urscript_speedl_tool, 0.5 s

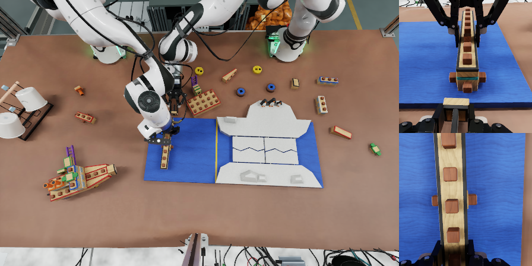R -169 876 304, -1 100 4, -100 -1 7, 32. L -147 898 441, -4 53 -85, -100 2 6, 31. Camera 936, -2 94 33, 100 2 0

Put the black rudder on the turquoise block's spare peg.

speedl(in_tool([0.000, 0.000, 0.000, 0.00, 0.00, 0.00]), a=5) # right
rq_move(255) # right
speedl(in_tool([-0.001, 0.001, 0.000, 0.01, -0.01, -0.01]), a=5) # left
rq_move(255) # left
